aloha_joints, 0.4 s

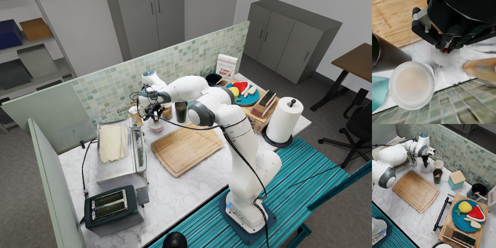R joints 3 43 5 -81 -4 122 29, 718 96 76, 0 0 -100, 33 94 0, 20. Camera -148 445 1100, 54 -37 -76, -57 -82 0
[0.056, 0.751, 0.090, -1.409, -0.063, 2.132, 0.500, 0.22]

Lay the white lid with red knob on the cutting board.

[0.057, 0.613, 0.101, -1.550, -0.059, 2.137, 0.517, 0.00]
